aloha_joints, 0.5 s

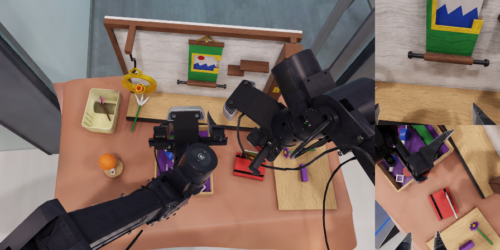R joints 24 92 92 -71 -10 -26, 318 -138 252, 18 27 -94, 78 -62 -3, 21. L joints -51 116 61 31 -45 -20, 411 -11 141, 94 -5 -35, -4 -100 4, 80. Camera 126 -3 813, 37 0 -93, -3 -100 -1
[-0.883, 2.020, 1.058, 0.534, -0.789, -0.357, 0.95, 0.414, 1.605, 1.607, -1.233, -0.177, -0.462, 0.25]

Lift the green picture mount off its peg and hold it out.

[-0.827, 2.173, 1.198, 0.752, -0.716, -0.147, 0.97, 0.414, 1.606, 1.609, -1.231, -0.177, -0.462, 0.24]
